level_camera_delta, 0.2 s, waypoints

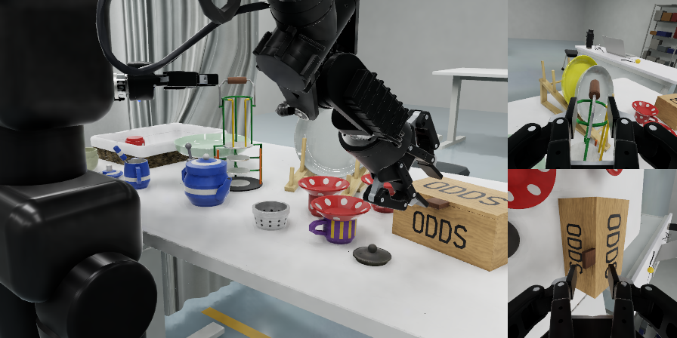R 234 198 646, 65 62 45, 51 -79 36, 41. L -85 81 1005, 98 0 19, 18 -13 -97, 35. Camera 304, 0 26 97, 100 0 0

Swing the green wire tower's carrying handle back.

R500500500500500500502 L511499497512503502499
